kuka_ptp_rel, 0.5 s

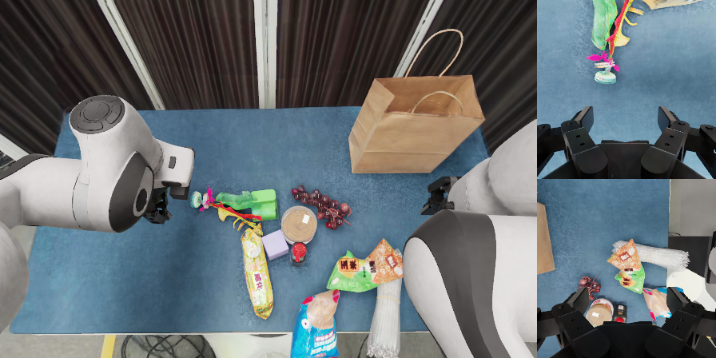R joints -1 -40 -1 -153 -1 113 44, 334 -260 308, 0 -1 -100, -100 0 0, 85. L joints -1 -2 -4 -145 0 143 43, 454 213 149, 0 0 -100, -100 5 0, 72. Camera 206 -22 857, 38 3 -92, 2 -100 -2

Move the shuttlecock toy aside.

L: PTP_REL {A1 -0.58, A2 6.43, A3 0.26, A4 3.09, A5 0.68, A6 3.33, A7 -0.78}
L: GRIP(72.0)
